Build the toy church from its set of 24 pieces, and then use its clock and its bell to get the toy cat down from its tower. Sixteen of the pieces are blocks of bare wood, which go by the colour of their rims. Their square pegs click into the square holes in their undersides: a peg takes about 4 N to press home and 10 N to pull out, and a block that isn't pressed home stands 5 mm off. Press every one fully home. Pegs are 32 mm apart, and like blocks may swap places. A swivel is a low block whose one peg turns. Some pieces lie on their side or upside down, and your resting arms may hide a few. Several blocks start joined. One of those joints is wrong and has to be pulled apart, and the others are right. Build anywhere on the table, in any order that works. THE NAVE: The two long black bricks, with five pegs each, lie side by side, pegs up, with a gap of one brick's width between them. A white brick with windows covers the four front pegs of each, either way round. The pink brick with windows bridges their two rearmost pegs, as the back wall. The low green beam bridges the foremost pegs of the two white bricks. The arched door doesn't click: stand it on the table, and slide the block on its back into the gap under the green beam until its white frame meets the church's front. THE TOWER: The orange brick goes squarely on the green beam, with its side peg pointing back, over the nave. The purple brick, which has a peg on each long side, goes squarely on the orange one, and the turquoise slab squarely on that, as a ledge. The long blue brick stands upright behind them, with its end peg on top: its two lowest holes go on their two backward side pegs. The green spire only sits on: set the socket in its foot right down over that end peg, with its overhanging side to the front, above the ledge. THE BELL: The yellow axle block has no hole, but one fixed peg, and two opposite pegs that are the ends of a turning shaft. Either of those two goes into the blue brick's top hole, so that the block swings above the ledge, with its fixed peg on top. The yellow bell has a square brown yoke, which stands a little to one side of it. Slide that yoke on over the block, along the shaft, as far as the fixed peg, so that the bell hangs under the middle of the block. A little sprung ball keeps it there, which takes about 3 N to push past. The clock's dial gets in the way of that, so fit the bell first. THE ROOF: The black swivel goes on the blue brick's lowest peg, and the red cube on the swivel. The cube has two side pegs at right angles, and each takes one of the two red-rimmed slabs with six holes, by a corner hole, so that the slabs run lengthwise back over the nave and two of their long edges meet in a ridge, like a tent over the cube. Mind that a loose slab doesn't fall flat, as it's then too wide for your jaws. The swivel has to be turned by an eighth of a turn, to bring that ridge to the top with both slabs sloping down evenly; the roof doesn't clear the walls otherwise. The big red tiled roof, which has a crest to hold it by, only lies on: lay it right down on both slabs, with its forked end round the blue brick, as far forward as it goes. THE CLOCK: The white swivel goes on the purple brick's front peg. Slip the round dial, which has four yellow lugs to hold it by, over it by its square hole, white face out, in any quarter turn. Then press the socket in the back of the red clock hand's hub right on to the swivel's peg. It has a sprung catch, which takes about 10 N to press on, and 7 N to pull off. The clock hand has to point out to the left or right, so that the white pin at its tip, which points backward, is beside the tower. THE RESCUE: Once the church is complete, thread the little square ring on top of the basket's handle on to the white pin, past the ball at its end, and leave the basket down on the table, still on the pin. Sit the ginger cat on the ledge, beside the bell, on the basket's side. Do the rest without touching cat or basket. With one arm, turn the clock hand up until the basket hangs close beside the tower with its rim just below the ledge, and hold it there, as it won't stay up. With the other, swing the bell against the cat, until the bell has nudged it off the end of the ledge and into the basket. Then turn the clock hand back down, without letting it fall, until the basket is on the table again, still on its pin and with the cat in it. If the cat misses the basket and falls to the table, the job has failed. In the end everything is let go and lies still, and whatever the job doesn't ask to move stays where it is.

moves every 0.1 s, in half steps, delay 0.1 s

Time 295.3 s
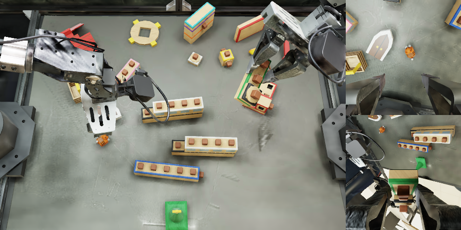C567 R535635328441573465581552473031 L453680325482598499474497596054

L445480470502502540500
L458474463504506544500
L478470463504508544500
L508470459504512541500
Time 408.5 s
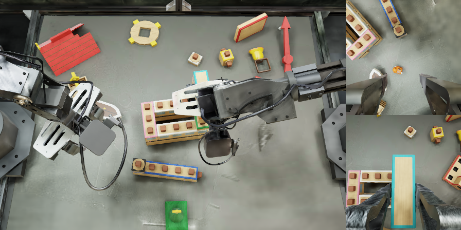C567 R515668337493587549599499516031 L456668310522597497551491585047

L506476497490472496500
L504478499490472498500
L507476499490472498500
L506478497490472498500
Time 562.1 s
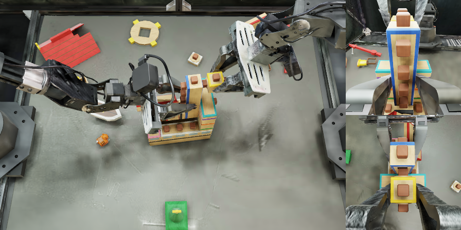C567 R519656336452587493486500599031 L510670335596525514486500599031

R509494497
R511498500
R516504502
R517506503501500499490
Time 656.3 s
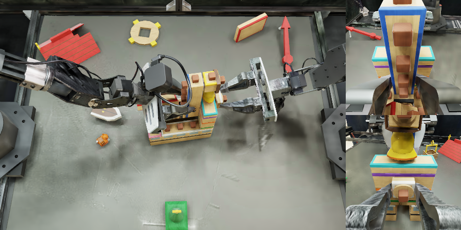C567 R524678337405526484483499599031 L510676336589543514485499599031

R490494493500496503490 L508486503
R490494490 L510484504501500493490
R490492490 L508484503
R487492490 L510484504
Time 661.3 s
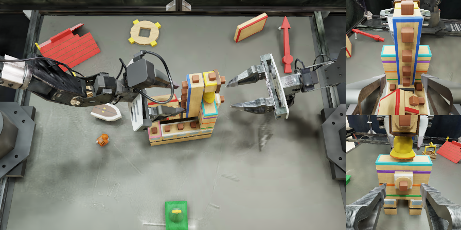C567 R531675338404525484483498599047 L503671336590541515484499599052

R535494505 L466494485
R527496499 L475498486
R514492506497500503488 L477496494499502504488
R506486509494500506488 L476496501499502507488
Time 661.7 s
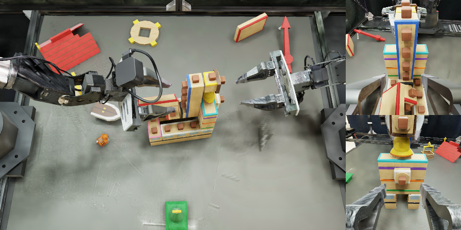C567 R535673339404525484483498599045 L498668335590541515484499599049

R503482517494502506493 L473494510499500507492
R500478520496502507500 L472494514499498507500
R497478520497500508500 L476494515499496507500
R496480518499500507500 L480500520497496508500
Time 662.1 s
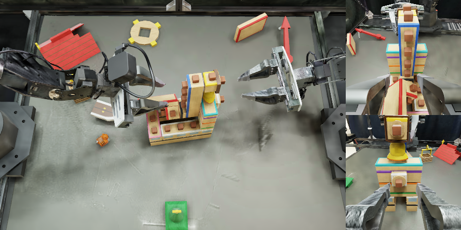C567 R536670342404521484484501599036 L494665335589543514485499599039

R494484517497500506500 L484502524497496508500
R494486517497500506500 L487502532498494510500
R493486515497500506500 L488496534498494510500
R494484517497502506500 L491490534497494508500
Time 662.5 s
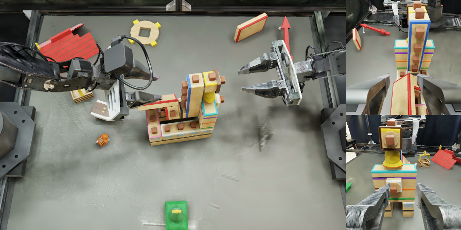C567 R535667345403517484484501599036 L491665340586548516483498598039

R493484515497500506500 L491488534497494508500
R494486517497500506500 L493488532499494507500
R494488514497500506500 L494492525499496507500
R496486516497502506500 L497496528499494507500
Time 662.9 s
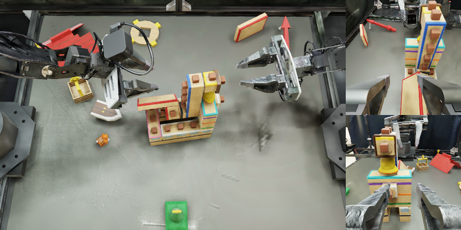C567 R534665347402514484484502599036 L489664345584552518480499598039

R494486517496500507500 L497504531497494508500
R494484517496500507500 L495506535497492511500
R494484520496500507500 L495510538497492511500
R494484520497500506500 L495514535496494513500
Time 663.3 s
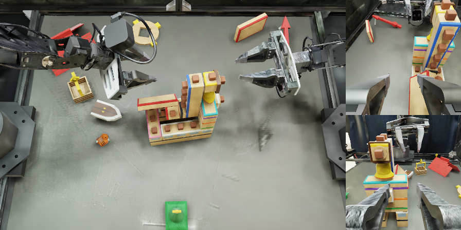C567 R533663349402510484484503599036 L487663350580556520477499597039

R494482520499500507500 L497514537496494513500
R496482518499500507500 L497514534496494513500
R496482518496500507500 L497518534496492513500
R497484520496500507500 L497520534496492513500
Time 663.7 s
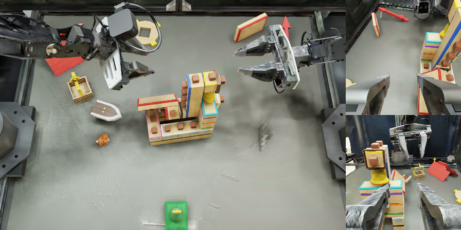C567 R533660352402506483484504599036 L486665355576562522474499596039

R497484520497500506500 L498522535496492513500
R497484520499500507500 L498522535496492513500
R498484518499500507500 L497522534496492513500
R497482520497500508500 L497522534494492514500
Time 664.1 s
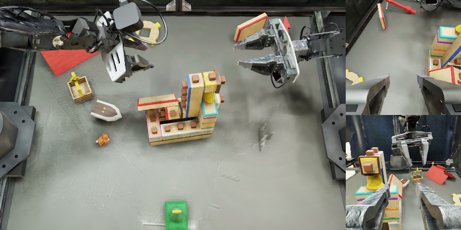C567 R532658355401502483483505599036 L485667361570567523470498595039

R498484518497500506500 L498520530494494511500
R498484518497500506500 L497520531494492511500
R500484520497500506500 L495520532494492511500
R501484521496500507500 L495520532494492511500
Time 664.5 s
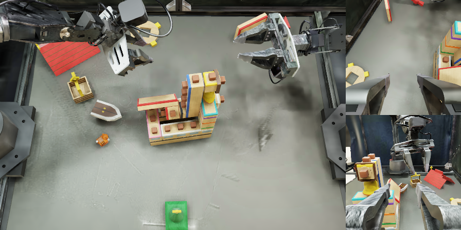C567 R532655358401499483483506598036 L483670366564573524467498594039

R501484521496500507500 L493524532494492511500
R500482520499500507500 L494522531494492511500
R500482520499498507500 L494522531494492511500
R500482520499498507500 L493520532493492510500
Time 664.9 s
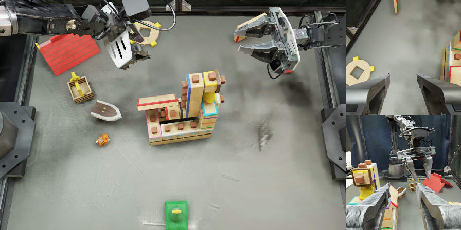C567 R532653361402495483483507598036 L482673370559577524464498593039

R503482520499500507500 L491522531493492510500
R503484520499500507500 L488522531493492510500
R504484518499498507500 L490522530494494511500
R503482520499498507500 L490522530494494511500
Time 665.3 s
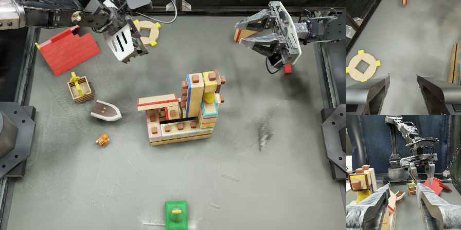C567 R533650364402491482482507598036 L480677375553581524459499591039

R503482520497500506500 L488522531494494511500
R504484518497498506500 L488520531494492511500
R504482518499498507500 L487522530494492511500
R503486514499500507500 L494514520496494507500
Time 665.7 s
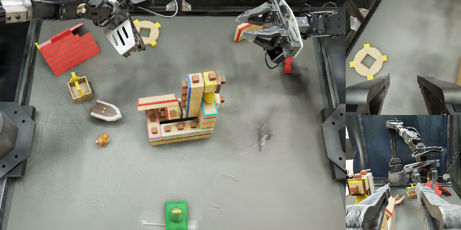C567 R533648367402488482481508598036 L477680380547585523456499590039

R503488514 L491516520496494507500
R505488517499500504500 L488516522494494508500
R507484521499498507500 L484520527493492510500
R507484521499498507500 L484518530493492510500
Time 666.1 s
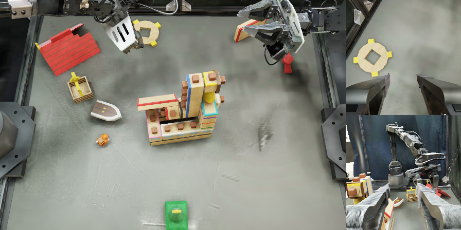C567 R534646369403485481480508598036 L475682383542588522454499589039

R507482518499498507500 L481520529493492510500
R507484518499498507500 L484518530494492511500
R507484518499498507500 L483520528494492511500
R505488514 L488514520496494507500
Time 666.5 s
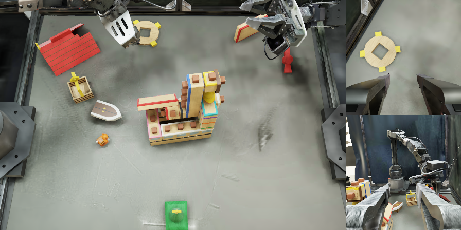C567 R535644372404481480478509597036 L472685387536591521451499587039

R507486516499500504500 L487514518494492506500
R508484517499498504500 L486514522494492506500
R511482523499498507500 L481520524493492510500
R511482523499498507500 L480518525493490510500
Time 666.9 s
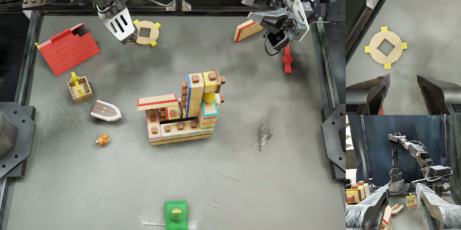C567 R536642375405479479477509597036 L469687391531593519448499586039

R511482523499498507500 L481520524493490510500
R510484519499498507500 L484516521494492508500
R508488514 L487514518496494507500
R510488513500498506500 L493514515496494504500
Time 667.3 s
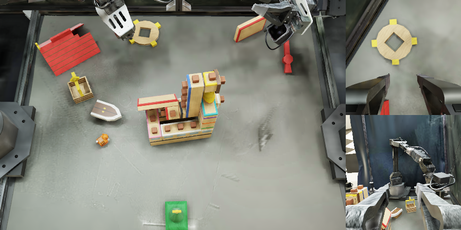C567 R538640378406475478475509596036 L466689394525595518445499584039

R511486514500498506500 L496516513497494503500
R511486517500498506500 L497516511
R511488517 L497516511
R511488514500498506500 L500516511499496501500
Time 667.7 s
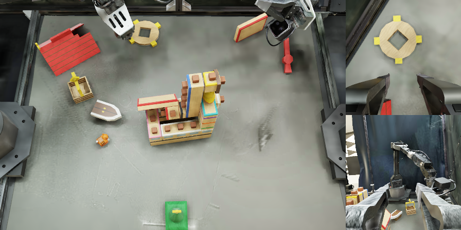C567 R540639380407473477474509596036 L465692395523596517444499583039

R508486511 L498514510
R508488509 L500514508
R507490510500498503500 L500510508499496501500
R507490510 L500512508
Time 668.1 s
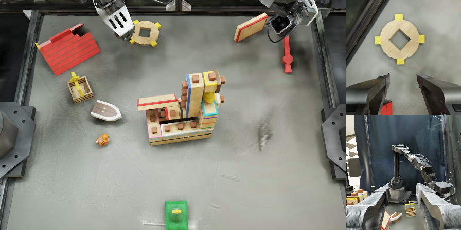C567 R541638382407471476473509596036 L464694396522596516443499582039

R508490511501498504500 L498510510
R506490509 L500508508
R504492504 L503510509
R503492503 L503512506
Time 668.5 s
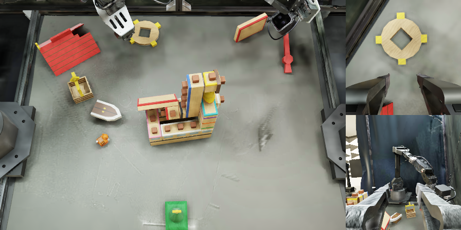C567 R542637383408470475472509596036 L464695397521596516443499582039

R503494503 L504512507
R503494503 L504512507
R501494501 L503514506
R501494501 L503514506
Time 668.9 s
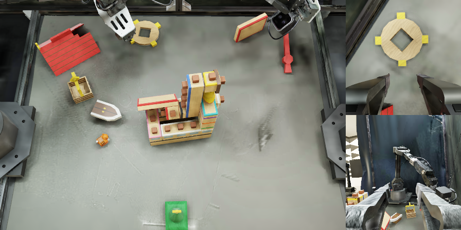C567 R542637383408470475472508595036 L464697397521596516443499582039

R500496503 L503512506
R501496501 L501508504
L501506504
L500504506
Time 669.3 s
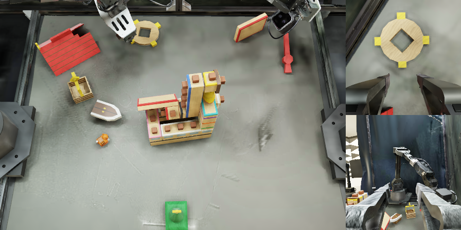C567 R542636384408469475472508596036 L465698398521596516443499582039

L500504503
L500504503
L501500504
hold
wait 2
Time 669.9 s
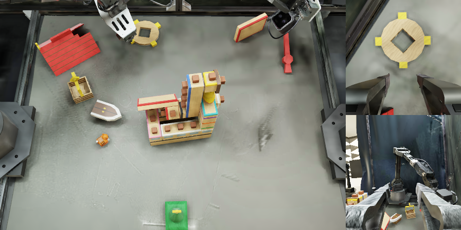C567 R542636384408469475472508596036 L465698398521596516442499582039

hold
L504510501
L504520501499498501500
L506524503
L507520501
L507516501
